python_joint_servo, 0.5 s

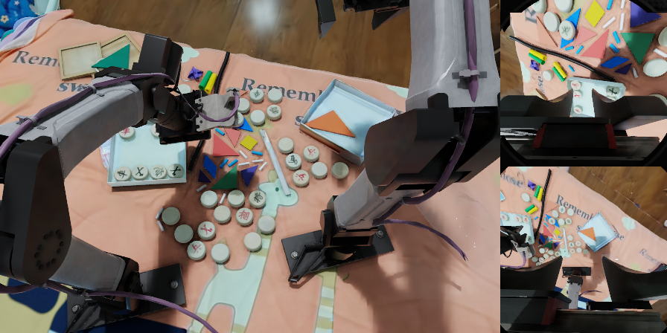R joints -11 86 111 -88 -4 -9, 276 -253 319, 45 -2 -89, -2 -100 1, 87. L joints -28 88 56 -34 13 72, 299 42 87, 24 -39 -89, -94 15 -32, 40. Camera -123 4 716, 43 -11 -90, -24 -97 0
right.servo_j([-0.199, 1.509, 1.941, -1.535, -0.075, -0.166])
right.gripper.move(0.087)
left.servo_j([-0.486, 1.543, 0.971, -0.585, 0.229, 1.255])
left.gripper.move(0.040)

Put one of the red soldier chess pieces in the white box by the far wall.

left.servo_j([-0.724, 1.678, 1.129, -0.621, 0.127, 0.899])
